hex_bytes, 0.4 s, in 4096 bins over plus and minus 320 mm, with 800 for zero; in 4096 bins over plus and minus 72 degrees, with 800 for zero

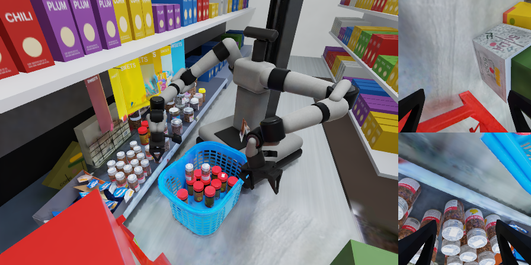R -194 621 724, -8 100 -4, 13 -3 -99, 63. L 222 551 464, 30 88 -36, 66 -47 -59, 89. Camera 761, 0 56 83, 100 0 0

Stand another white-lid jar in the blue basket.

7A95F186683B88D9E846F800800800800800800020
